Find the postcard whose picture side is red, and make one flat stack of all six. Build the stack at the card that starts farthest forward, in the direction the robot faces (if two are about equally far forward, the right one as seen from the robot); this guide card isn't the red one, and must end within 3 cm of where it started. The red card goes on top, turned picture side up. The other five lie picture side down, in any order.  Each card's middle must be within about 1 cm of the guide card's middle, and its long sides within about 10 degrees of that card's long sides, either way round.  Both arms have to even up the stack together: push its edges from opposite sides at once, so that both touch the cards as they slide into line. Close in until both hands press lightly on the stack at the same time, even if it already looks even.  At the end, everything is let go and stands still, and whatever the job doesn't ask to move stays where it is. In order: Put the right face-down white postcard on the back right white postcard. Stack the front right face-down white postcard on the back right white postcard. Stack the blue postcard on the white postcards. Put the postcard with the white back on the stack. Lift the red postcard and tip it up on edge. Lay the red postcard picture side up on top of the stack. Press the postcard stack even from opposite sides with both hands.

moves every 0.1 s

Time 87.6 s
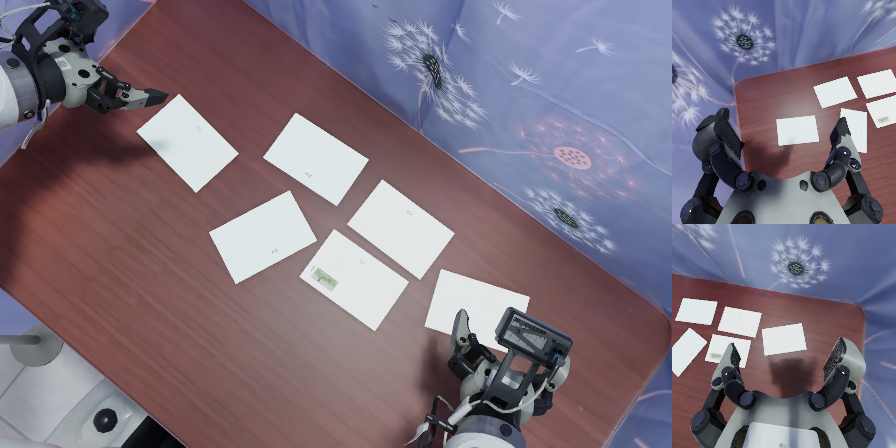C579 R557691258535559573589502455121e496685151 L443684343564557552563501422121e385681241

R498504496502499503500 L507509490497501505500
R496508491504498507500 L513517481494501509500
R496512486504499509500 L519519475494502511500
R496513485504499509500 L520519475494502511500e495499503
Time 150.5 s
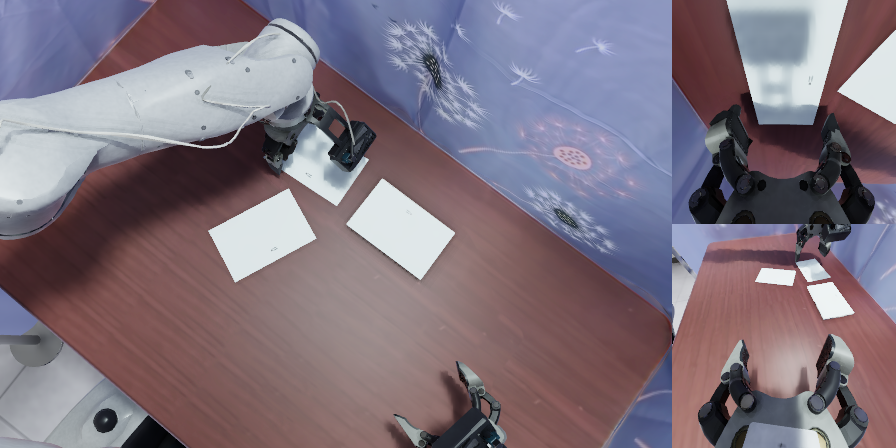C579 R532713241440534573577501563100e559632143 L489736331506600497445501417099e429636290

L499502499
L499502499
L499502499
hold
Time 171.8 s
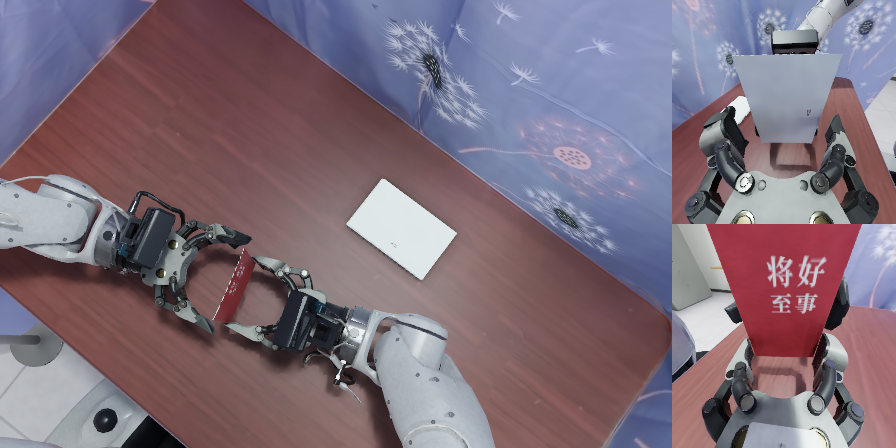C579 R469709271406499535535500594088e543657192 L474700270594500465465500406110e358644286

hold
hold
R509503503497500495490 L488500507499500502490
R517505505494500490490 L477501515498500504490
R527503510492501485490 L482503524495499509494
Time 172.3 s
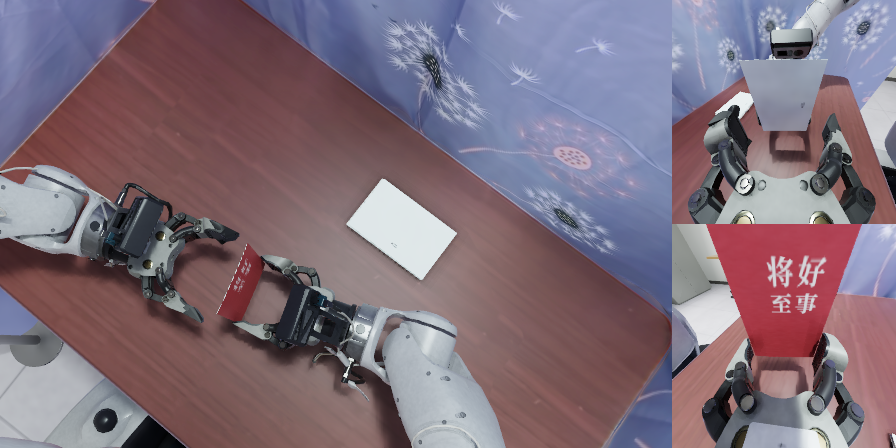C579 R473712272407511535535504594088e545654192 L469701274593503464464495407101e356641286

R530504511491501483490 L493505526492499514500
R532503511491501483490 L503503526492498515500
R531503511491501483490 L508502525492498514500
R531503511491501483490 L511501522492498514500
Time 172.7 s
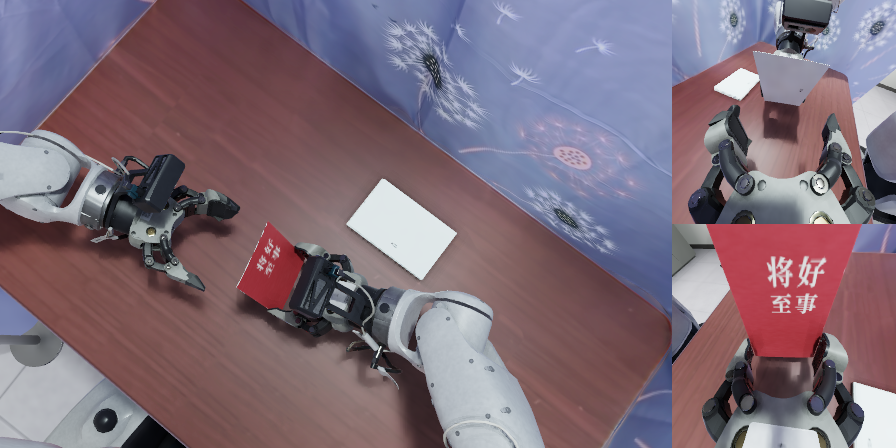C579 R485715276414539532538508592088e550645193 L469703283592519465470475408101e356637288

R531503511491501483490e508471512 L512502524493497515500
R531504511491502483490e506471514 L512501522492497514500
R531504511492501482490 L512501522492496514500
R529504511492502483490 L512502522493496514500
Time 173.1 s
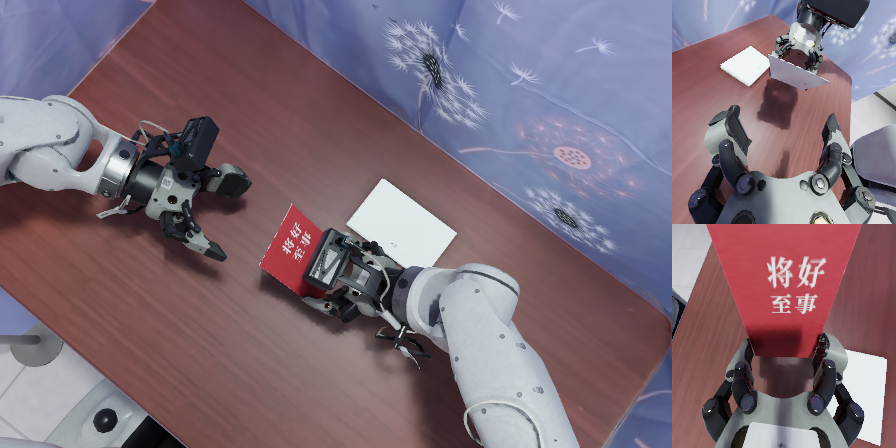C579 R497718280427563527543511590088e552635198 L474704293588535467483458411101e360635291

R530504511492502483490 L512501522493496514500
R531504511492502482490 L512503522493495514500e512501506
R531503512492503482490 L512503522493494514500e513503506
R530504512492503482490 L513502522493493514500
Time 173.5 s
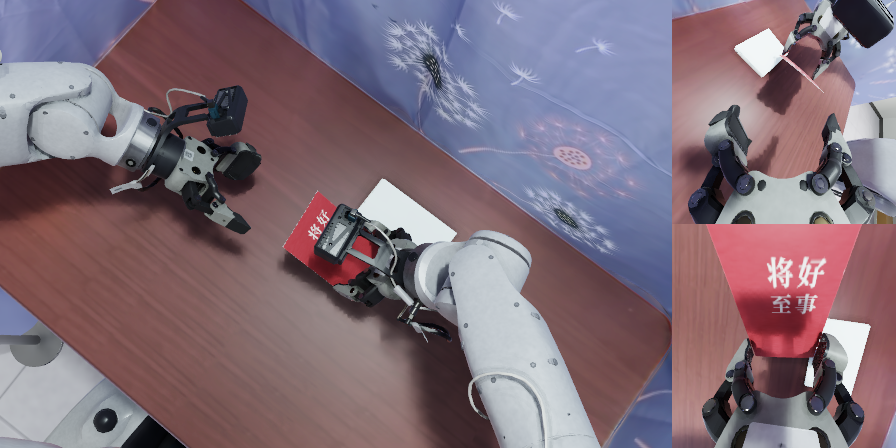C579 R510721283446582520549512586088e550628204 L478707301581550469501446416101e365635294

R530504512492503482490 L513501522493493514500
R530504512492503482490 L513500522494493514500
R530504513493503482490 L513501522494492514500
R530505513493503482490 L513501522494492513500
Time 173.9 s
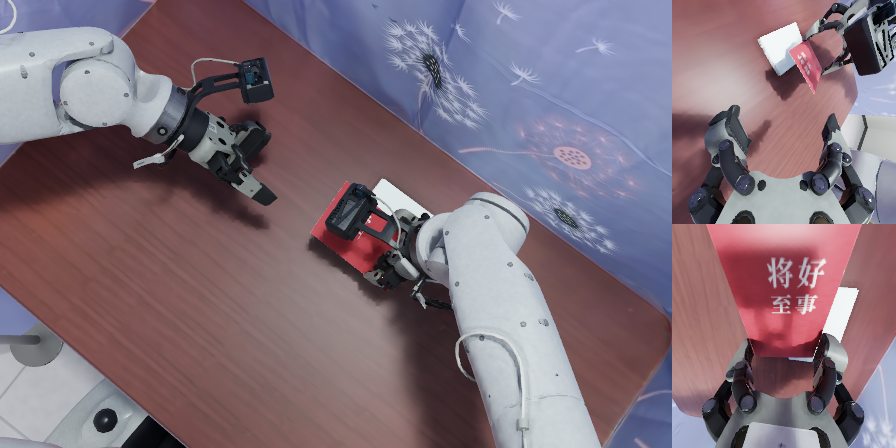C579 R522724287470595511556508583088e544625212 L483708310572563472522440423101e373634298

R530505512493503482490 L512502522495492513500
R527508511494503483490 L513502523495491513500
R524511510494503484490 L513501522495491513500
R517518507495503488490 L513502522496490513500
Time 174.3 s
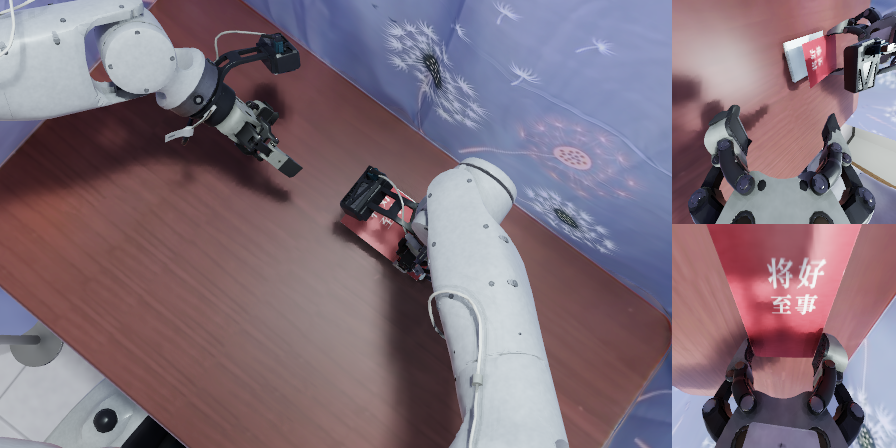C579 R534728291494600503561502579088e535627220 L487709319561575475544441432101e383634300

R511522505497502491490 L513502522496490513500e530503502
R506520501498501495490 L510502517496492511500e527503501
R501516500 L510500515498493508500
R500509501500500500514 L505500508499496504500
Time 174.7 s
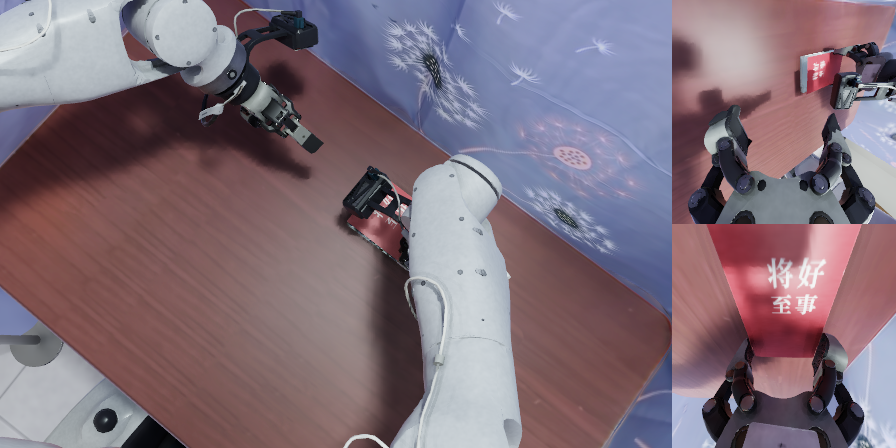C579 R536735292499600500562500579089e527634223 L491710326553582478560446441101e393634301

R500503500500500500514 L502500502
R501500500500500500510
hold
hold
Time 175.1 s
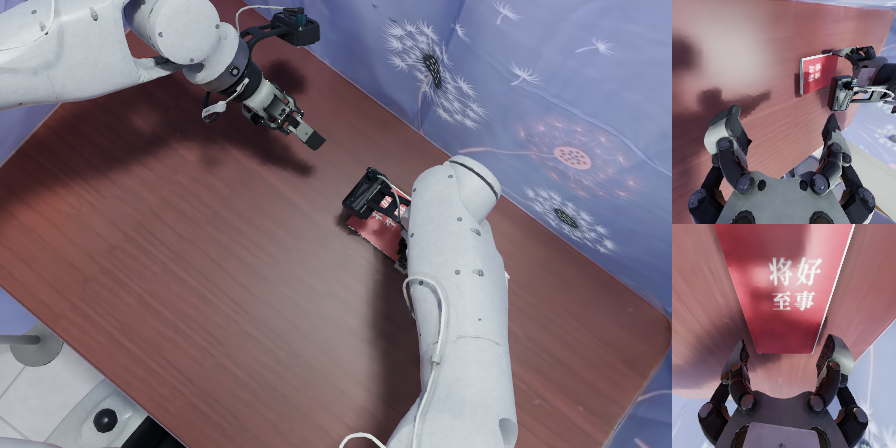C579 R536735292499600500562500579100e527634223 L491710327553582479560446441101e394634301

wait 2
R500494500
R500488500
R501489501
R501490502
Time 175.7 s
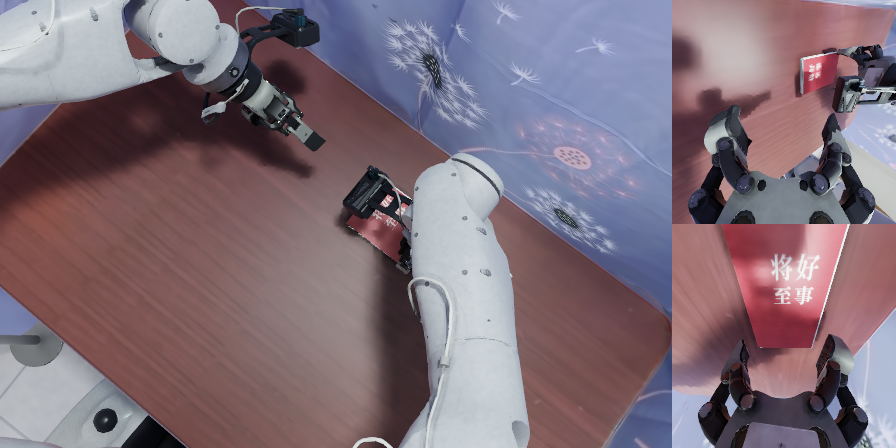C579 R536732291500600500562500579100e529632222 L491710326553582479560446441101e394634301

R500491501
R500490502
R500490501
R499491501
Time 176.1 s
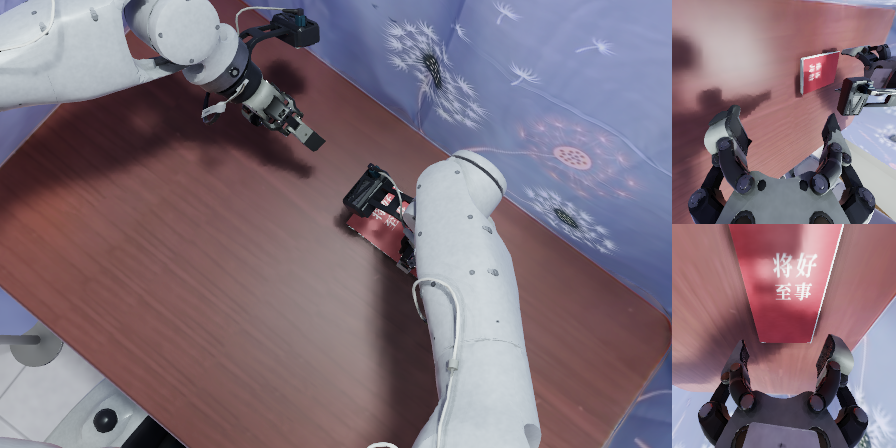C579 R536729291500600500562500579100e531629222 L491710326553582479560446441101e394634301

R500491501
R500491502
R500494502
R500497501
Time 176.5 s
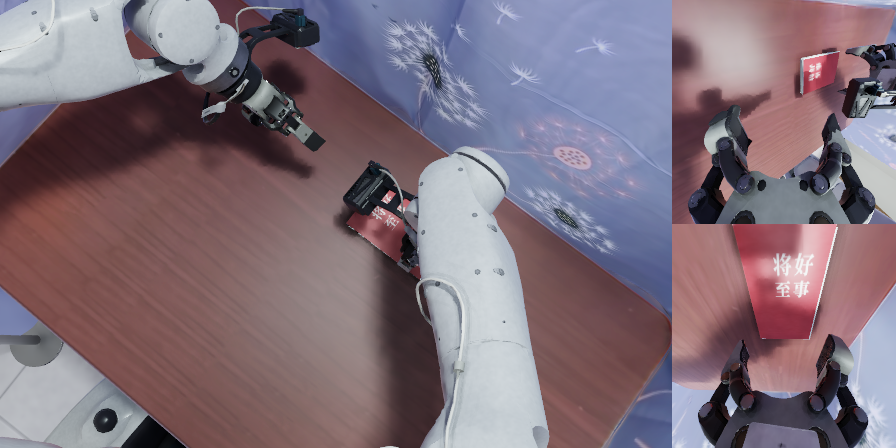C579 R536727291500600500562500579100e532627222 L491710326553582479560446441101e394634301

hold
R500498501
R499498502
R499498502
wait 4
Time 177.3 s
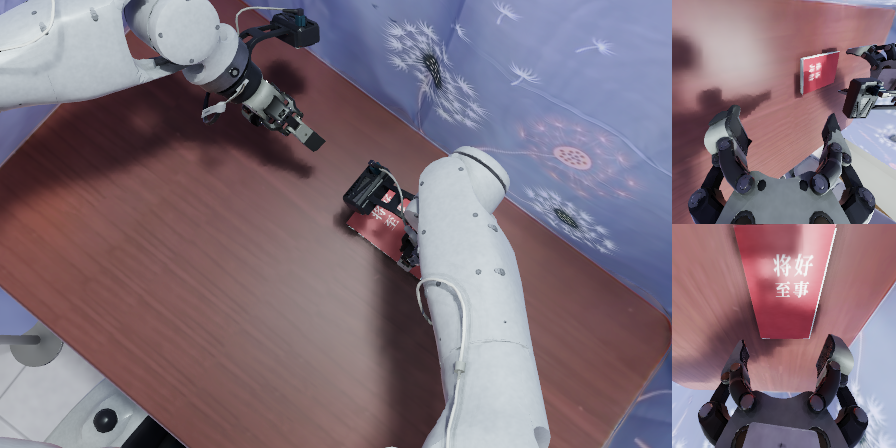C579 R536727291499600500562500579100e533627221 L491710326553582479560446441101e394634301

R501496499501505501481 L502501498500500500480
R503493498503509502481 L505503497500500500480
R505494497504513503467 L507505495500500501467
R506497495504516505477 L508507495500500501477
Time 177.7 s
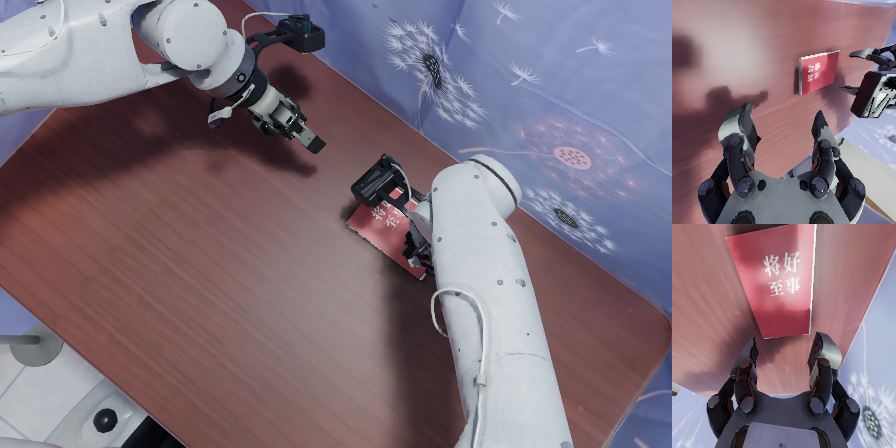C579 R537725291496600505573499568069e537625218 L493711325552582478560446441068e396635301

R505499494504517506467 L509508494500500500467
R506500494504517506478 L509509493501499500477
R506501495504517506467 L510509492501500500467
R506501495504517506477 L512509491500501500478
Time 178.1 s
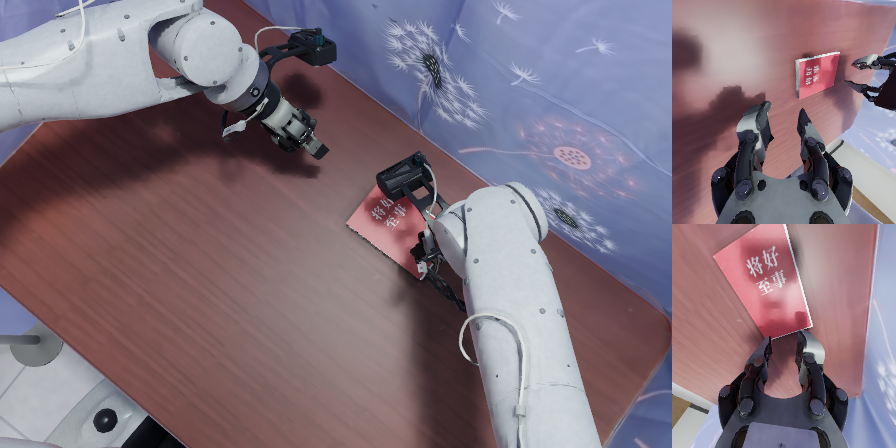C579 R539724290491599513588502547029e544625212 L498715321552582478560446441028e399637300

R505502495503517507467 L512510492500500500468
R504503494503516508478 L511510492500500500478
R504503494503516508491e514511480 L511511491500500500490
R504503493502517508500e513512480 L512510492
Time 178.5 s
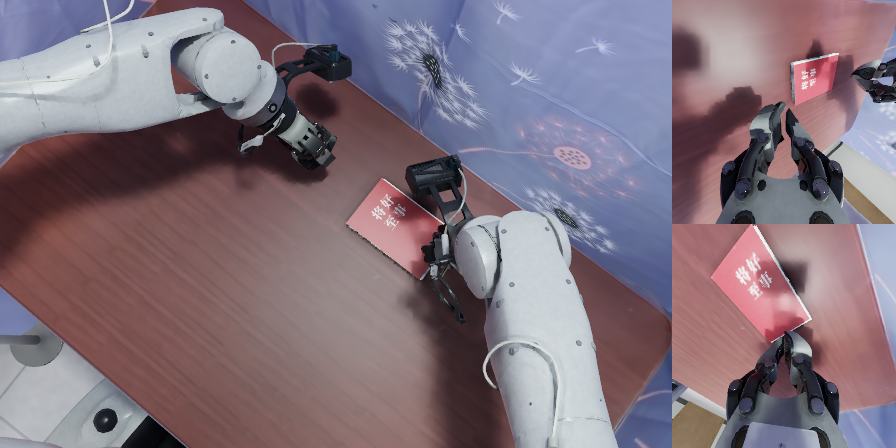C579 R541724289485597521596510525000e549627206 L503719318553582478560446441000e403639298

R503504493502517509500 L511511492
R503504493502516509500 L511511493
R504503494502516509500 L510513493
R504503494502516509500 L510513493
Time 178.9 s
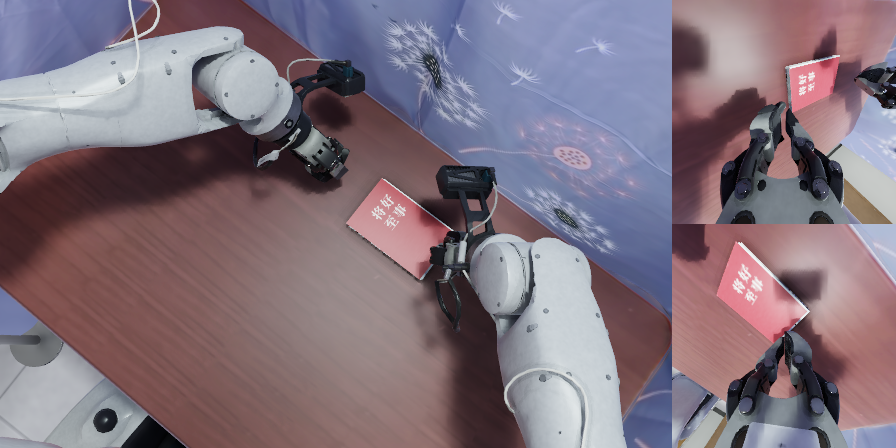C579 R543724288479593529598521502000e553630199 L507723315553582478560446441000e408642296

R504503494501516510500 L509513493
R504503493501516510500 L509513494
R505503494501516510500 L508514495
R505504493500515511500 L507515495
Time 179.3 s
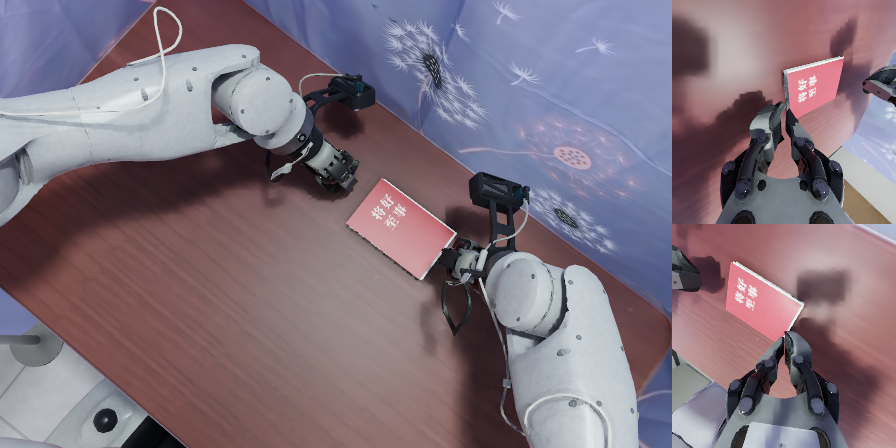C579 R544724286473589536591536480000e555633193 L511729312553582478560446441000e413644294

R505505494500515511500 L505515496
R506506495500516511500 L504515497
R504513495500516511500e499519487 L503513498
R503519496500514510500e496522490 L502511499
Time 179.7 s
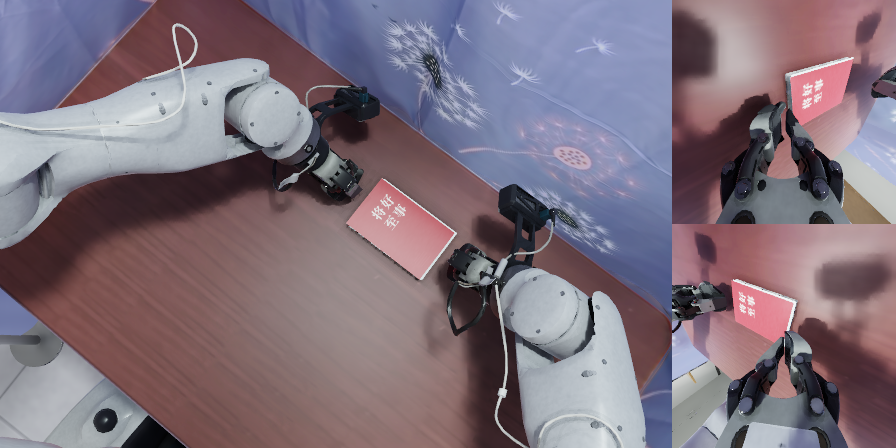C579 R546727285468584543578549462000e556637189 L512734310553582478560445441000e417646291

R500515496499509507500 L501507500
R499513497499504503500 L500504501
R498512500 L500503501
R497513500 L500502501
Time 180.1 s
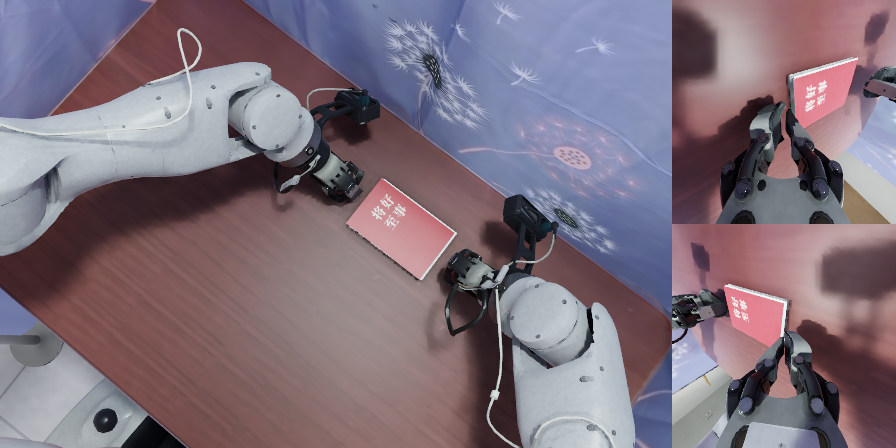C579 R546731285467583545573553457000e554641188 L513736310553582478560446442000e419647290

R498511500500501501500 L500502500
R498510499 L500502500
R498510499 L500502500
R498510500 L500502501
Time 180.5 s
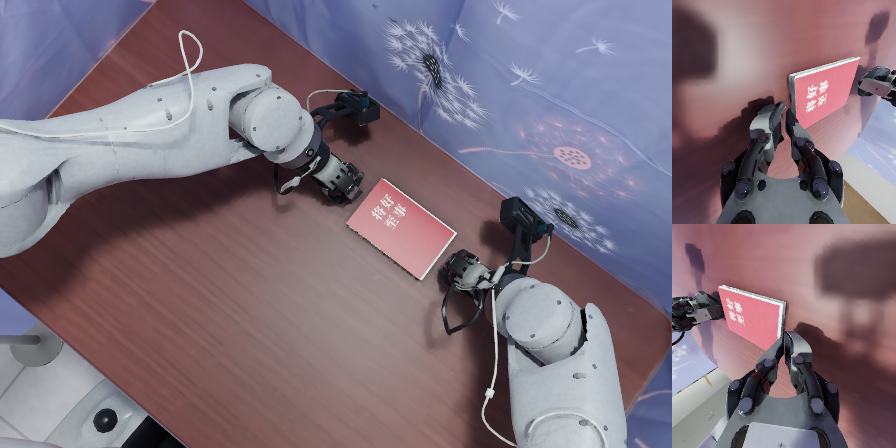C579 R546734285467583545572553456000e553643190 L513736310553582478560446442000e419647289

R498510500500500501500 L501502501
R498507499
R499504498
R499502498
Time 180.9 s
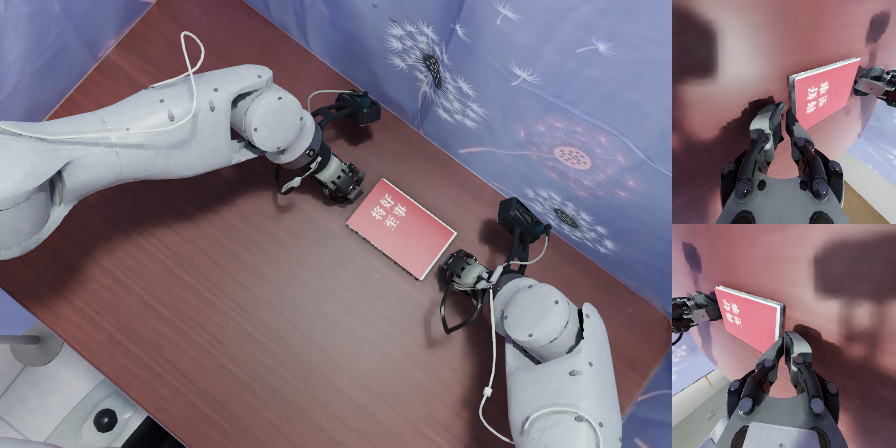C579 R546736285466582545572554456000e552644191 L513737310553582478560446441000e420647289

R499502498
R499502499
R499502499
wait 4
R498501501 L502501498
R497501502 L504501497
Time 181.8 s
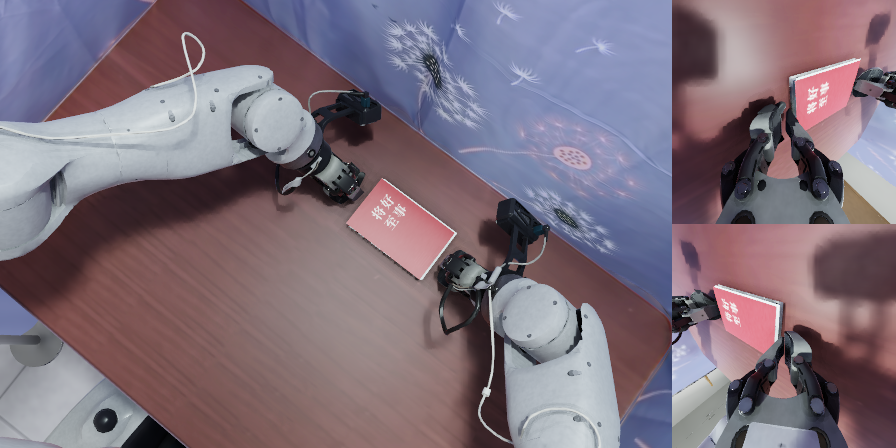C579 R545737285466582545572554456000e552645191 L513737310553582478560446441000e420647289

R496501503 L505501495
R497501502 L504501497
R497502502 L503502497
R497502503 L504502497
